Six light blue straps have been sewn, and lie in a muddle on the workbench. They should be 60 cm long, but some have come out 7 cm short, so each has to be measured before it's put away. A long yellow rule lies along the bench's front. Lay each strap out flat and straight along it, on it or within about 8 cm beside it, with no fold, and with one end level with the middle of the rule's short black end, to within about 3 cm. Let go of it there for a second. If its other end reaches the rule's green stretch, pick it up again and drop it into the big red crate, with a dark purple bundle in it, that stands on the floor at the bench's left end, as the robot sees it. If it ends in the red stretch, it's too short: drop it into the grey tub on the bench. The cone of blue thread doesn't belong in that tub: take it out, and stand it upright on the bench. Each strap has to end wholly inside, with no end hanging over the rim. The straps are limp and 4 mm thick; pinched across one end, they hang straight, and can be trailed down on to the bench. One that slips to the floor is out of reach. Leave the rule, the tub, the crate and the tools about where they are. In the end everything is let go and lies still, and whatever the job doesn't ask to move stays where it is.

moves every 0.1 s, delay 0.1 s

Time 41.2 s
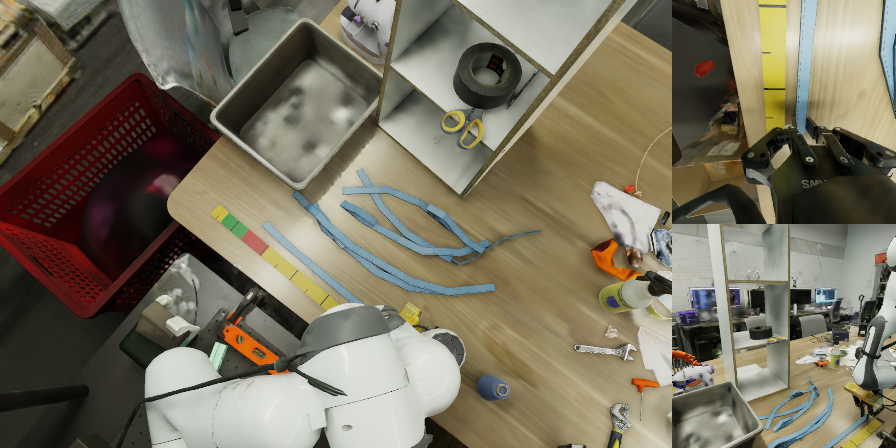C577 R557827244500600499564501577019e513662232

R513499499
R509498502
R506497504
R505497504
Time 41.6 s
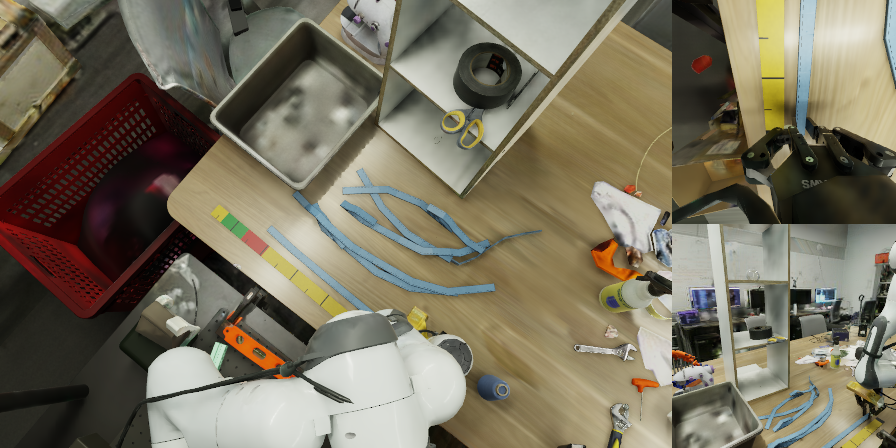C577 R559828243500600499564501577019e514662230

R505497504
R504497503
R503497501
R502498500
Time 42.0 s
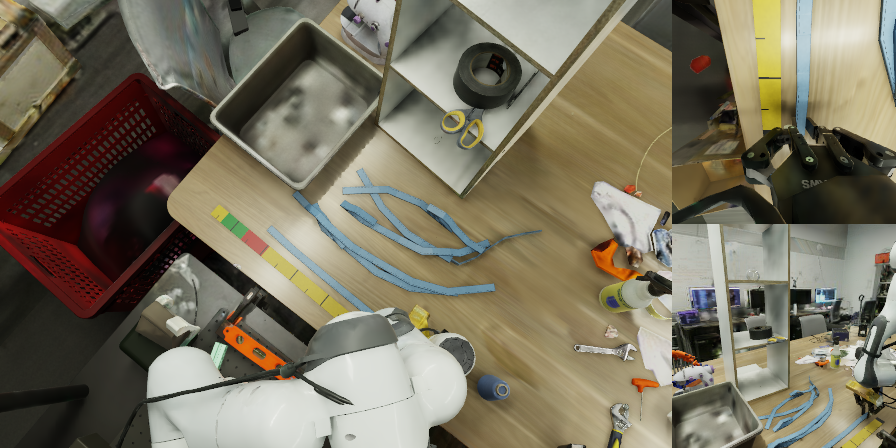C577 R560827244500600500564501577019e514662230

R501498499
hold
hold
hold
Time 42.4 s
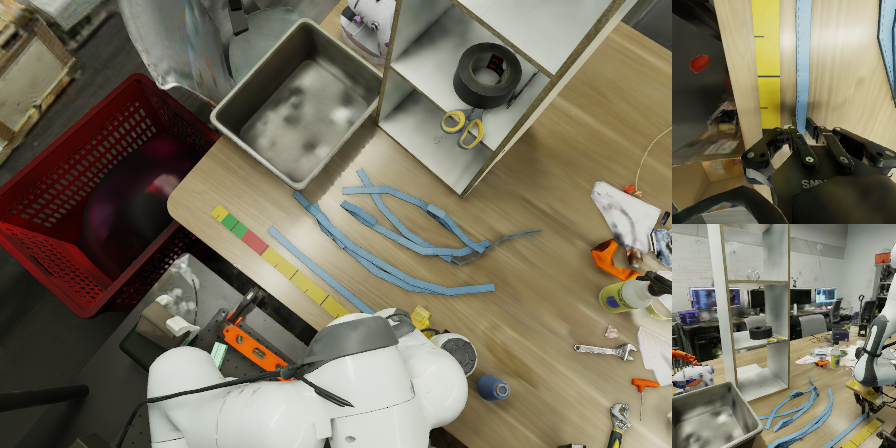C577 R560827244500600500564500577019e514662229

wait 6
R499499500500501500517
R499499500500501500517
R494486504500501500517
R489473508500501500509
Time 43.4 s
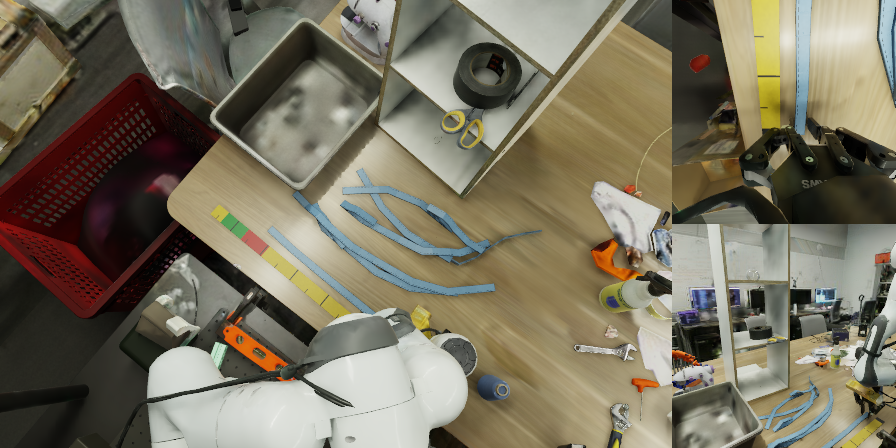C577 R561827244500600500564500577034e513661230

R471471521
R454473532
R435480545
R425486553
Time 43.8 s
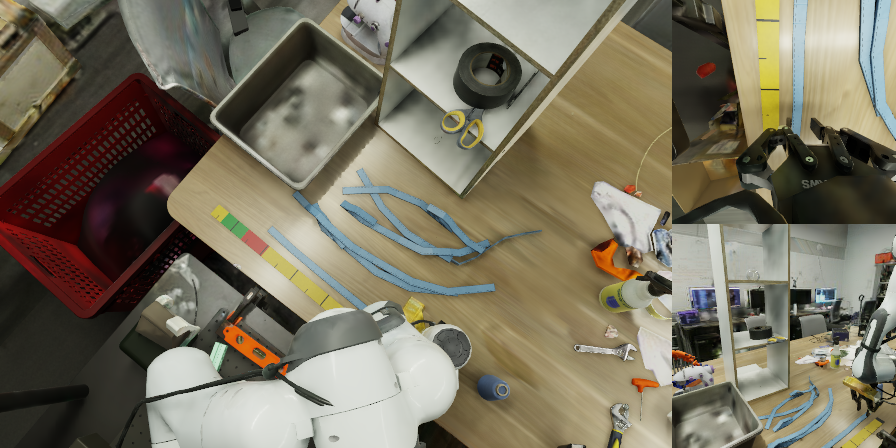C577 R552820252498600500562501578036e507656234

R423489556500503499500
R424490554500503498500
R432490548500504497500
R439491543500504496500
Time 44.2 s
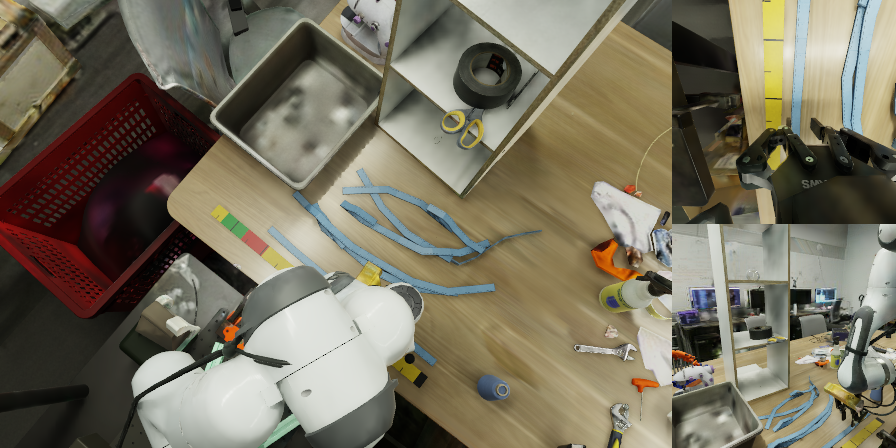C577 R527818271496600499561503579036e497652246

R456501531501504496500
R470512521501504496500
R486519510501504496500
R496525504501504497500
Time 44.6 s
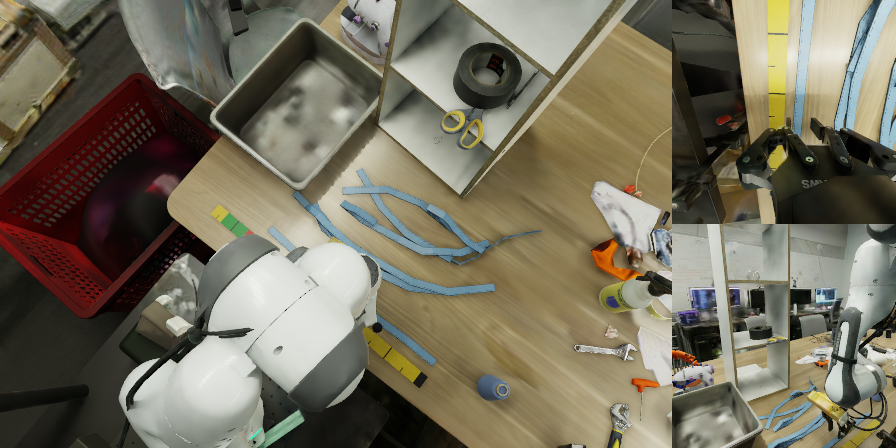C577 R513819280497600499561503579036e490651255

R502527500501504497500
R506526500501504497500
R508523501501504497500
R509520502501504497500
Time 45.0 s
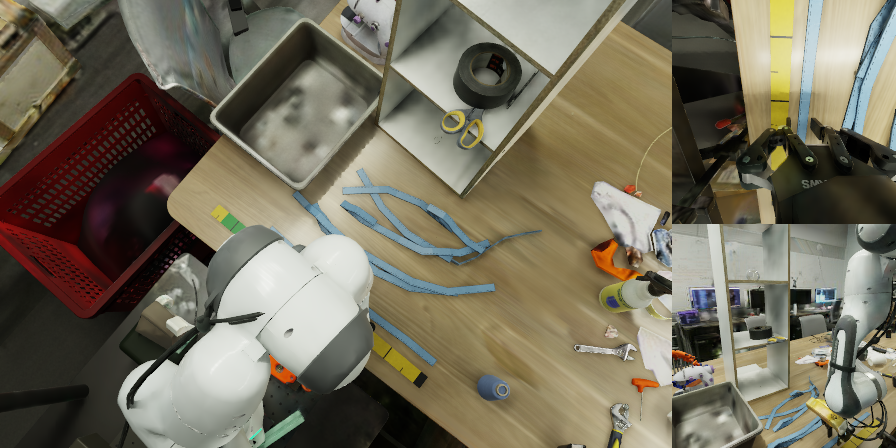C577 R511824280497600499561503579036e492655258

R509515502501504497500
R509511502501504497500
R509509502501504497500
R509507502501504497500
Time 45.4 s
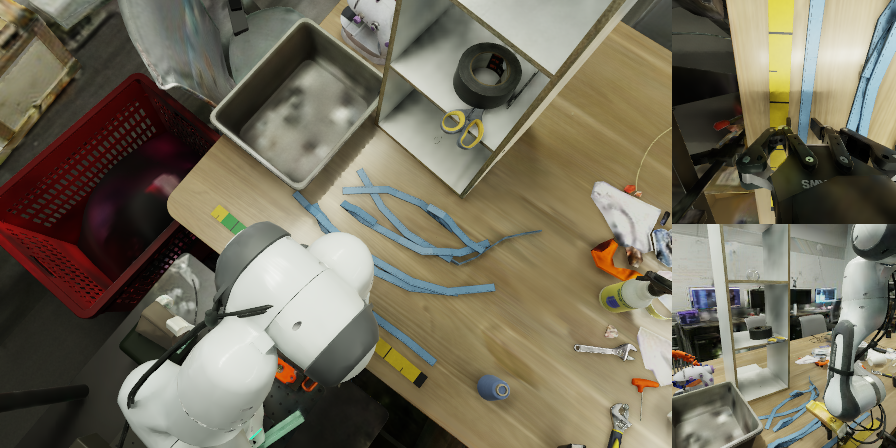C577 R512826280497600499561503579036e493657260

R508507501501504497500
R508507501501504497500
R506507500500503497500
R504506500
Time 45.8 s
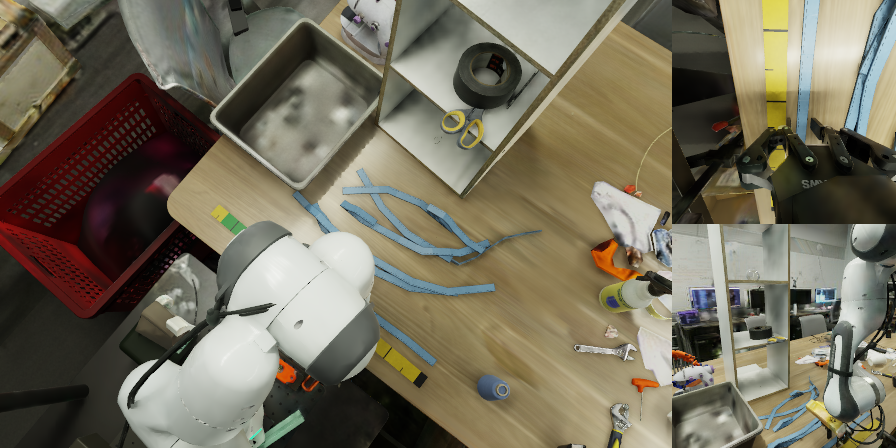C577 R513826280499600500564501577036e494658261

R502504501
R500501501
R500499501
R500498500
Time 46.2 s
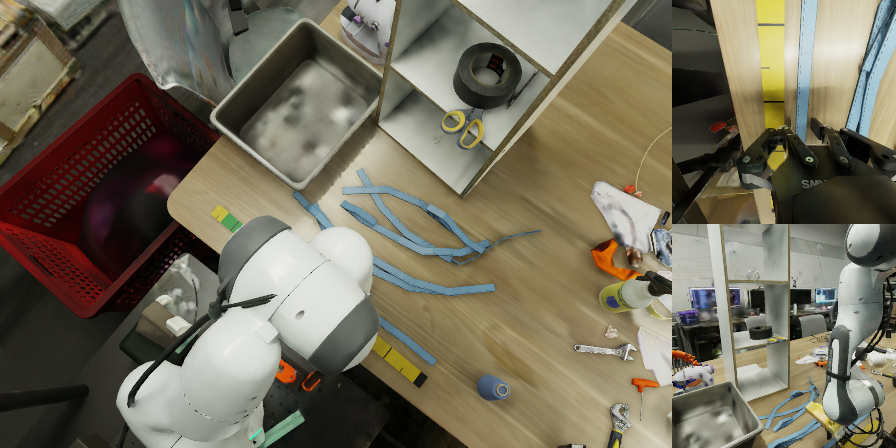C577 R514828281500600499564500577036e494660263

R501498499
R500498499
R500498499
R499498500
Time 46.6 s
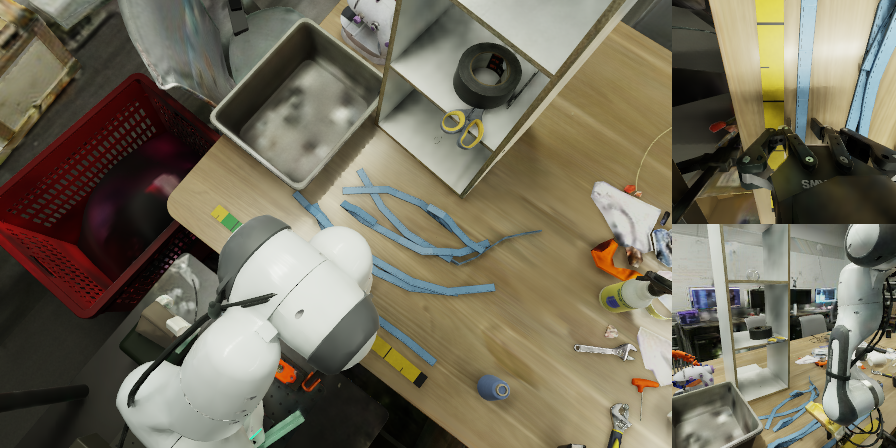C577 R514828280500600499564500577036e493660263

R499498500
R499498500
R499498500
R499498500500500501465
R499498500500500501465
R499498500500500501468
R499499499500500501477
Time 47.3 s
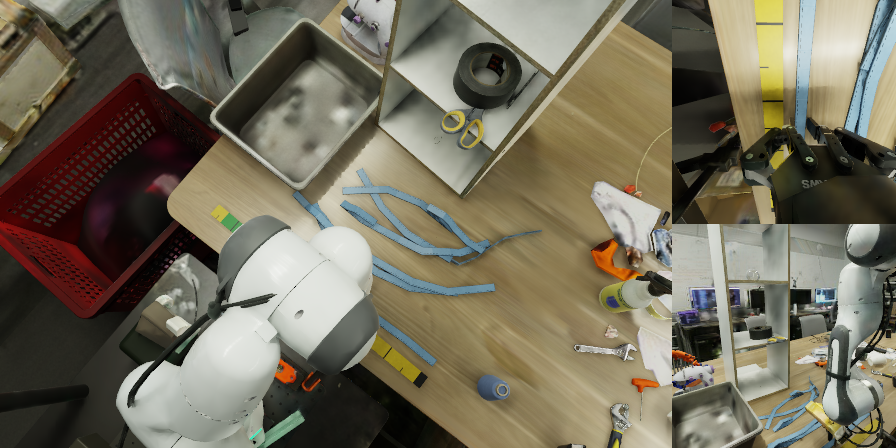C577 R514828281501600500564500577019e493660263

R498499499500500501481
R498500499500500501481
R498480499500500501481
R498460499
R498431500
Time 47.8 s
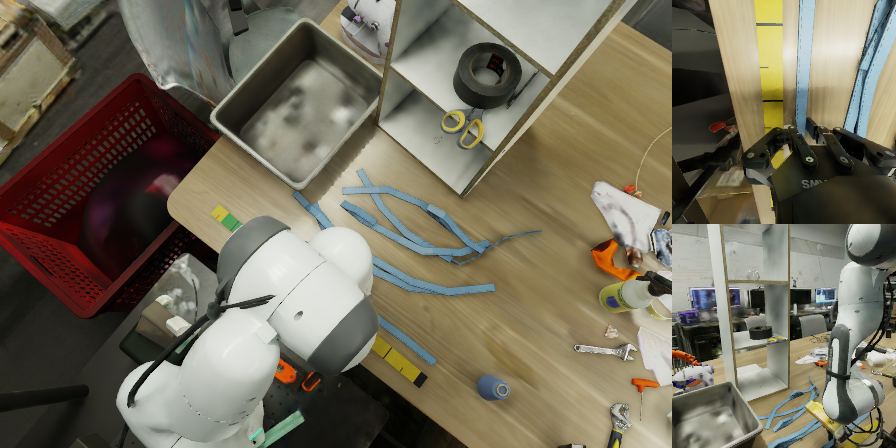C577 R514826281500600499565501576019e490655259

R497409502
R494395508
R489390514
R481395527
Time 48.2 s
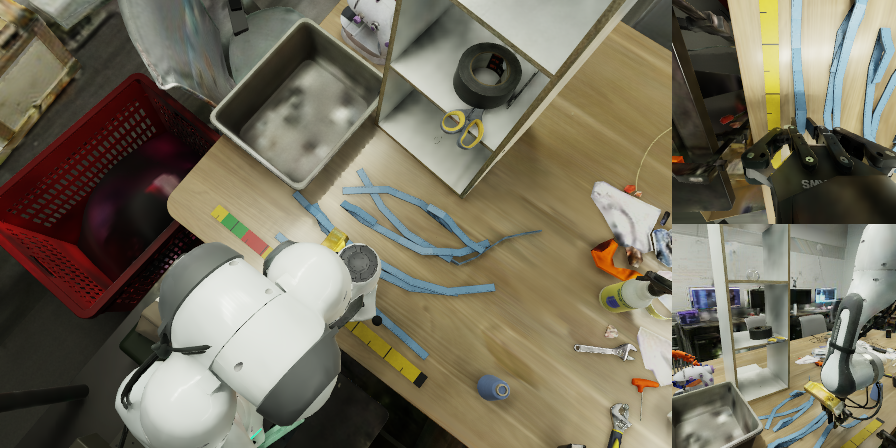C577 R515801284499600499564502576019e476640245

R476401537
R475411546
R477419553
R479424560
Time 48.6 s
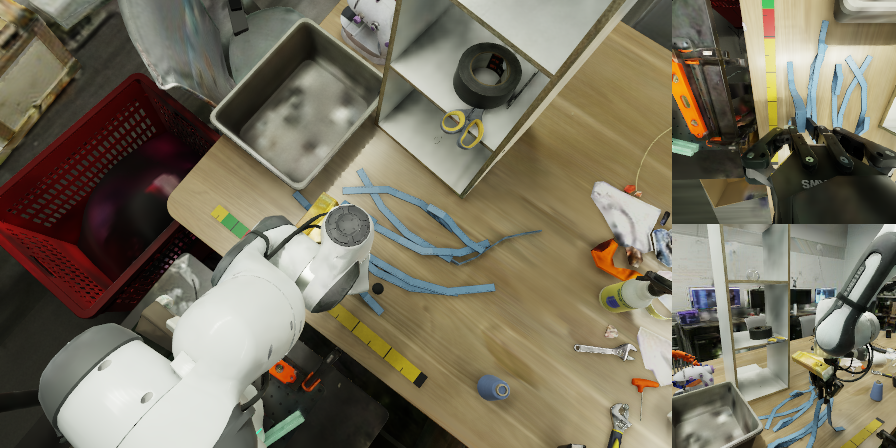C577 R508773296498600500564501577019e459630226

R481427565
R482429568
R482430570
R481434573
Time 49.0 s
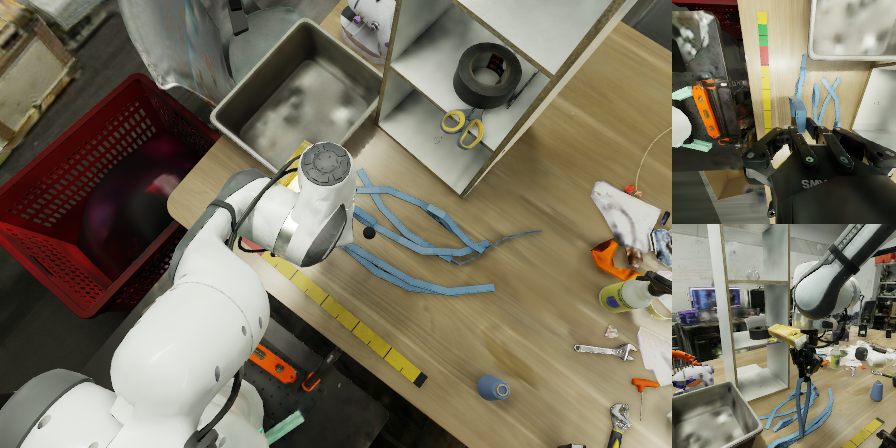C577 R501751314500600500564500577019e452629220

R480437576
R477449584
R476462593
R474482601
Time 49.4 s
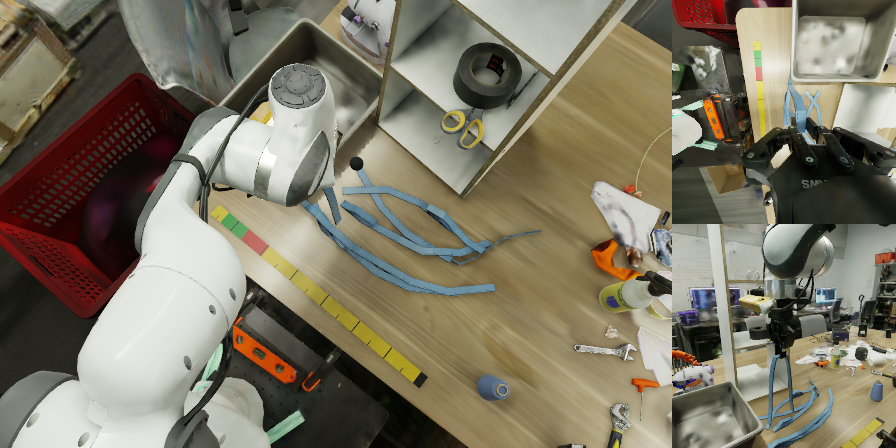C577 R494731333502600502563498577019e453630225

R473498607498501502490
R473512610497501502490
R474521612497501501490
R476536608497501501490
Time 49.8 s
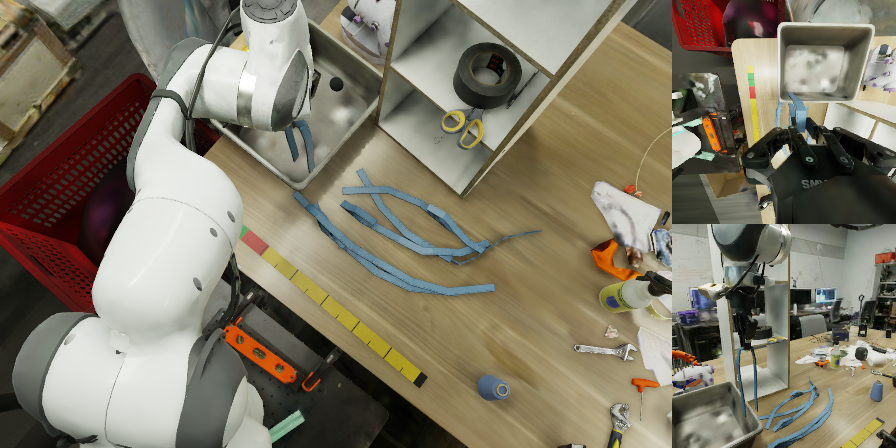C577 R484728359499600502563499578019e457635243

R479548604
R485570584
R491587566
R497601544
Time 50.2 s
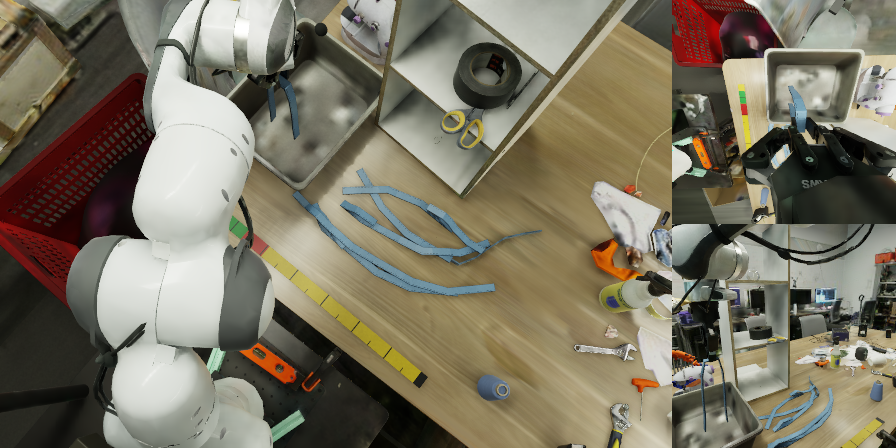C577 R477742381497600499563502578019e461646264

R502606532501501497490
R504605523502501497490
R503602517502501497490
R502583513502501497490
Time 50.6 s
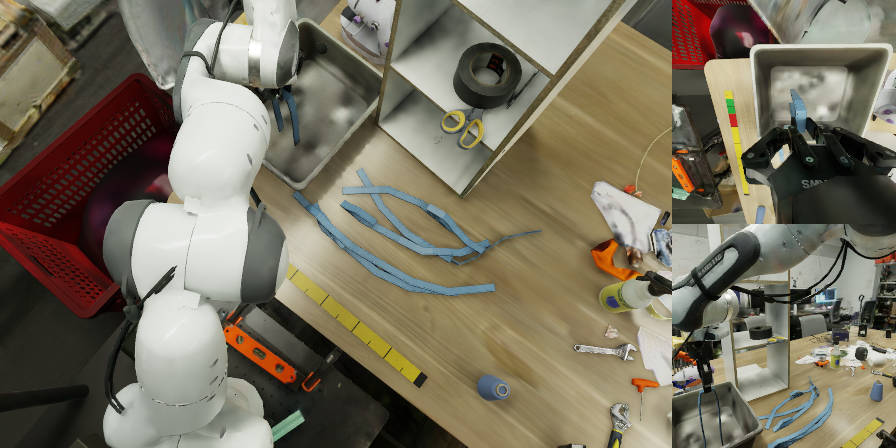C577 R477774386497600498564504577019e464659277

R501567511501501496490
R501545510502500496490
R501531511502500496490
R501519511502500496490
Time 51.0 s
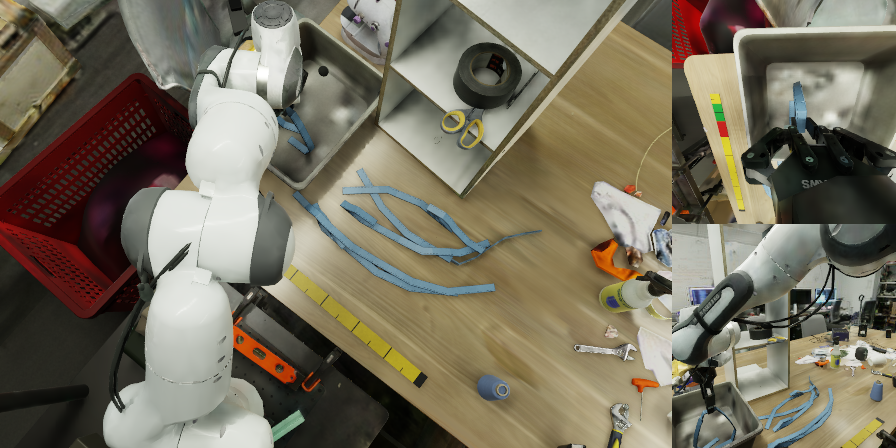C577 R477785386497600498564504577019e465664281

R502514511502500497490
R502513511502500497490
R502513510502500497490
R502514510502500497490
R502514510502500497490
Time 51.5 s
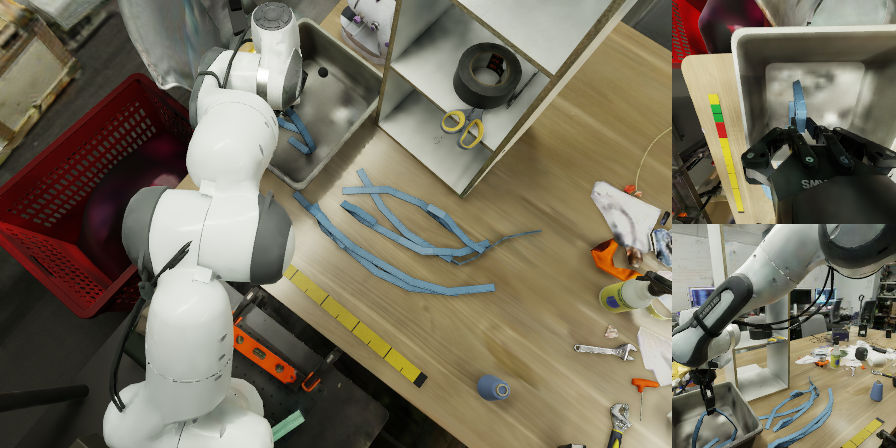C577 R477786387497600498564503577019e464665282

R501513509501500497490
R500510507
R500506505
R501501503
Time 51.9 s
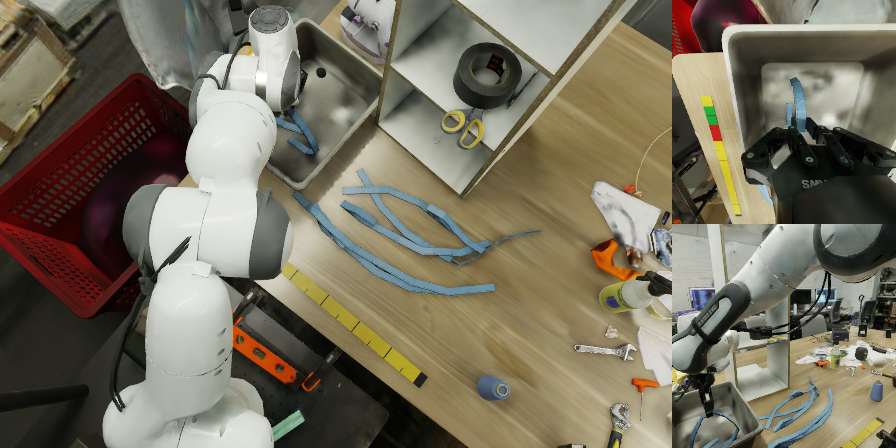C577 R477790389500600499564501577019e464667284

R502498501
R502497499
R500498498
R499499497
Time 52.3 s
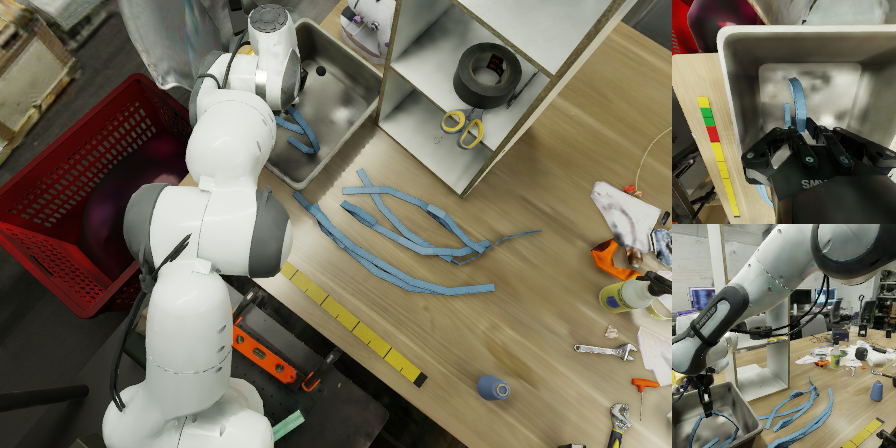C577 R478789390500600500564500577019e464668284

R499499497
R499499497
R499499497
R499499497
R499499497
R499499497500500500514
R499499497500500500513
R499499497500500500513
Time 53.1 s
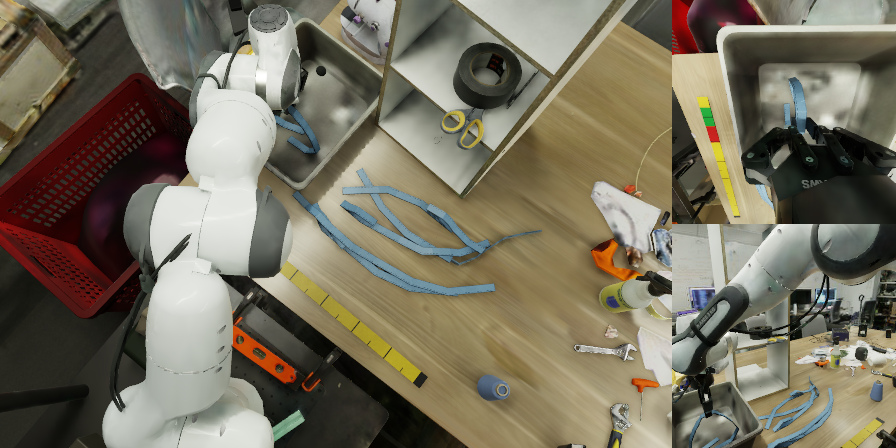C577 R478789389500600500564500577026e464668284

R499499497500500500506
R503485489500498500500
R508470482500495500500
R526471467500492500500
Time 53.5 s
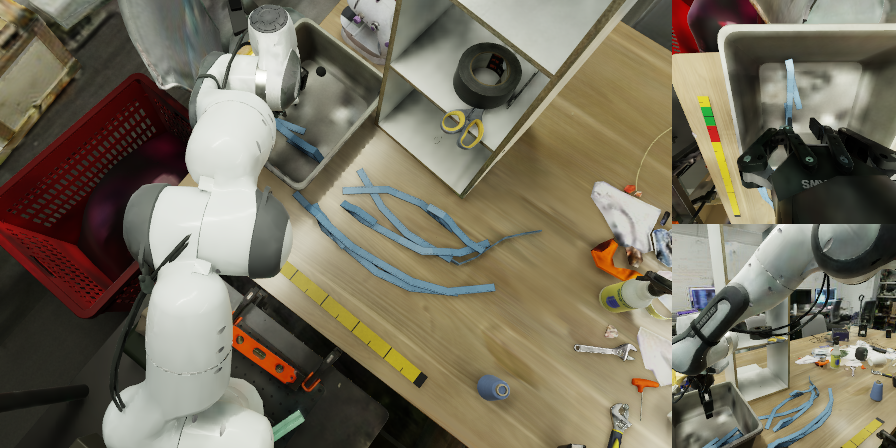C577 R478788388500600500564500577032e464665282

R543476455500489501500
R559490442500487501500
R568501436500486501500
R569508435501486501500
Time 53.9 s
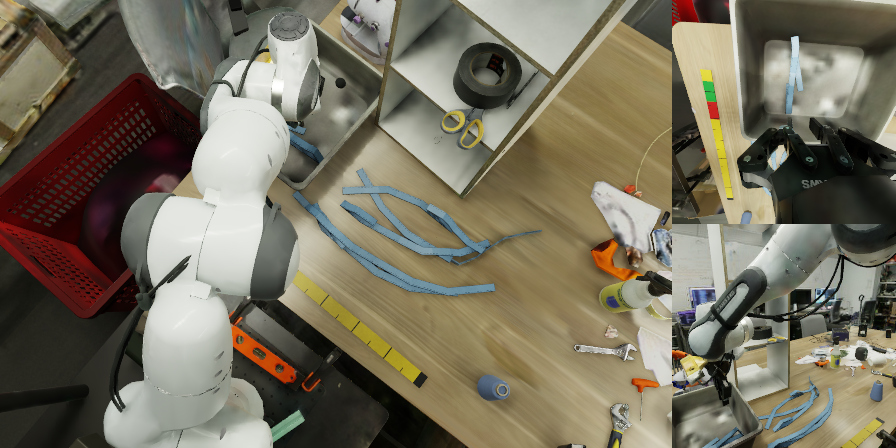C577 R494783375501600498555501583032e469658275

R568510436502485501500
R567509438502485501500
R566507439502485501500
R567506440502485501500
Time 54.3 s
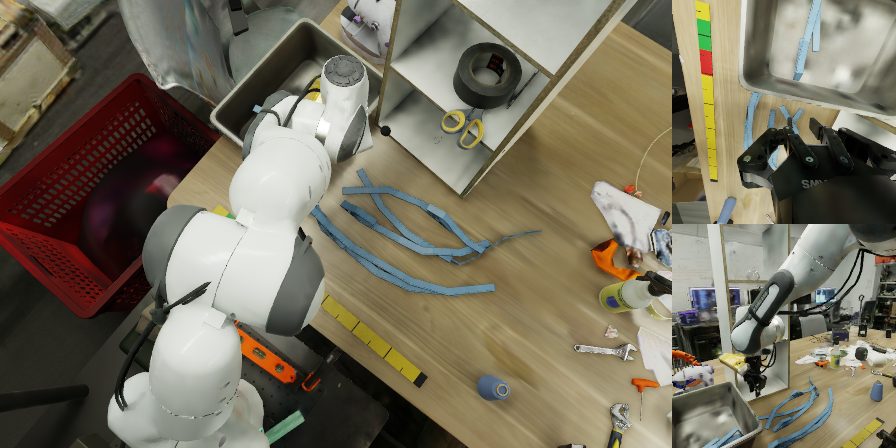C577 R517787355500600497543502590032e477653267

R568505442503485501500
R568506443503485501500
R569507444503486501500
R569507445503486501500
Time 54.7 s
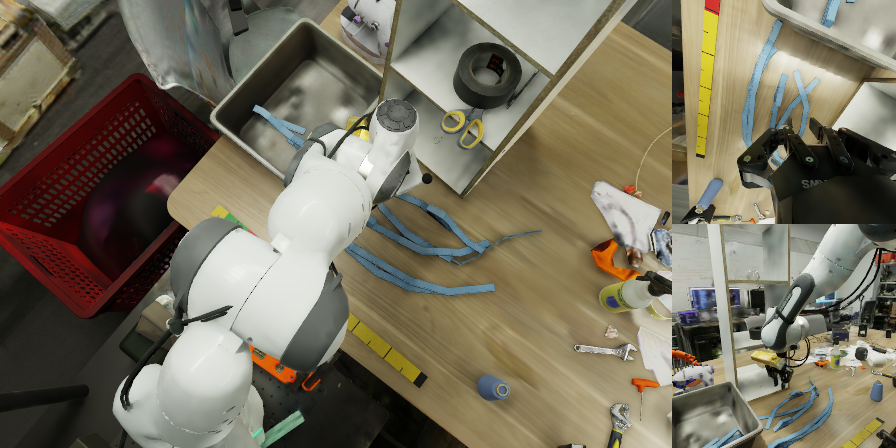C577 R538790335501600497530503595032e485651260

R569507446503486501500
R570508447503486501500
R571510449503486501500
R573513450503486501500
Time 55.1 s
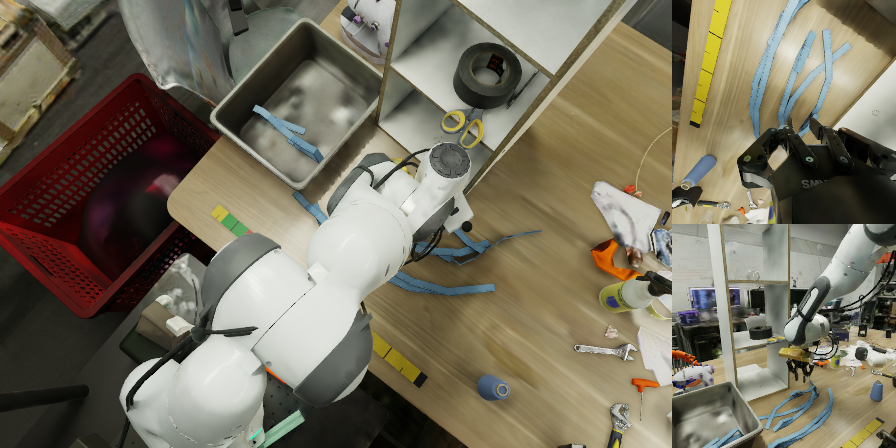C577 R561791313500600497515503599032e494652252

R576516452503486501500
R578523455503486501500
R579529456503486501500
R575539460503486501500
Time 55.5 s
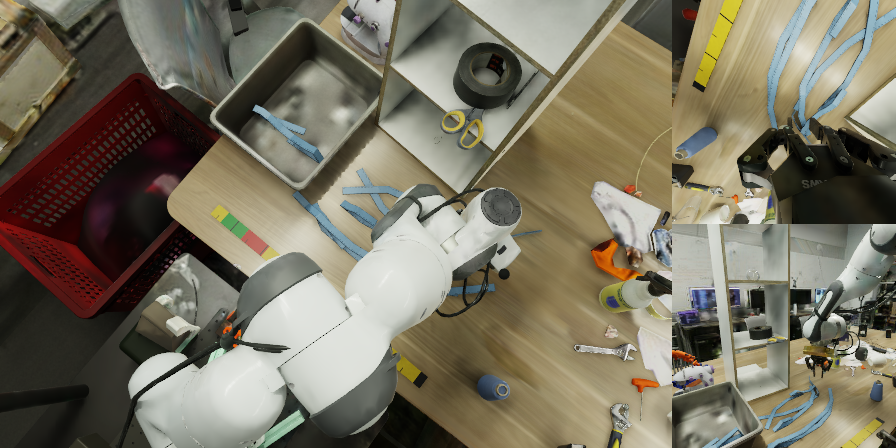C577 R582795295500600497501503600032e503657246

R571547463503486501500
R557545475503489501500
R546540486503491501500
R533529498503494501500
